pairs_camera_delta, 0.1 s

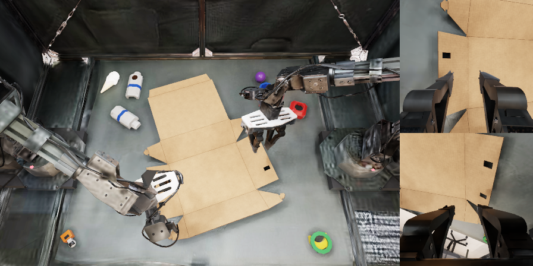R 172 40 765, -11 73 67, 92 -18 34, 32. L -107 131 730, 14 6 99, 91 -39 -10, 33. Camera 828, -2 -43 -90

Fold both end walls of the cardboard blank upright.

R: position x=+21 y=+7 z=+24 rotation rx=+8.0 ry=-1.4 rz=+2.7 grip=-1 | L: position x=-18 y=+16 z=+19 rotation rx=-7.9 ry=+3.1 rz=+0.8 grip=-1
